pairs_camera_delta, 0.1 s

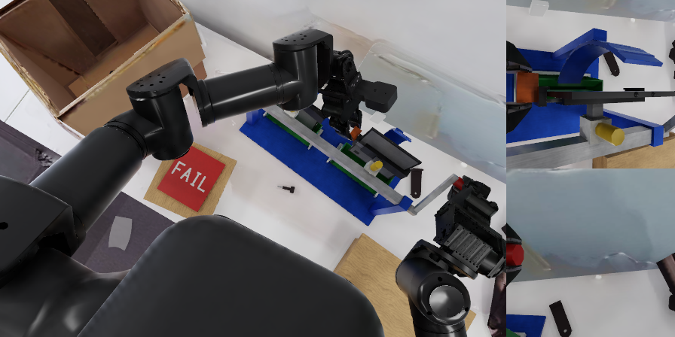R 450 38 692, 46 -44 77, -41 66 63, 20. L 241 -95 800, 43 54 72, -61 76 -21, 30. Camera 966, 0 -20 -98

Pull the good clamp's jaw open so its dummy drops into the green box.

R: position x=+0 y=+2 z=+3 rotation rx=-0.3 ry=-0.2 rz=+0.4 grip=-10 | L: position x=-6 y=-4 z=+1 rotation rx=+0.1 ry=-0.3 rz=-0.1 grip=-11
